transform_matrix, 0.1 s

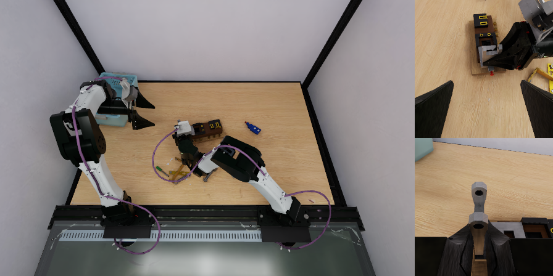R 383 122 75, 96 27 1, 27 -96 -2, 10. L 374 226 193, 13 -96 -24, -99 -14 2, 89. Camera -119 -3 849, 50 0 -86, 0 -100 0
right matrix: -0.004 0.268 0.963 0.383 -0.023 -0.963 0.268 0.122 1.000 -0.021 0.010 0.075; gripper: 0.010
left matrix: 0.054 -0.990 0.132 0.374 -0.239 -0.141 -0.961 0.226 0.970 0.020 -0.244 0.193; gripper: 0.089

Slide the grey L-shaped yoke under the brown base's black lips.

right matrix: 0.004 0.247 0.969 0.386 0.002 -0.969 0.247 0.114 1.000 0.001 -0.004 0.075; gripper: 0.000
left matrix: 0.053 -0.990 0.132 0.374 -0.238 -0.141 -0.961 0.225 0.970 0.019 -0.243 0.194
